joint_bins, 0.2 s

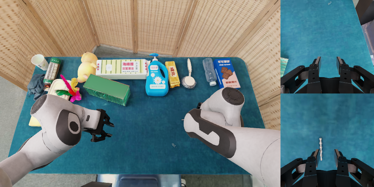R joints 0 7 -4 -147 1 155 36, 448 -276 91, 0 0 -100, -100 -8 0, 32. L joints -20 -15 17 -161 -39 138 78, 348 154 158, -4 -49 -87, -100 7 1, 34. Camera 239 2 871, 39 3 -92, 8 -100 0

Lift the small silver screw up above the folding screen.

128 139 128 132 129 134 126 97 123 138 131 131 115 128 142 103
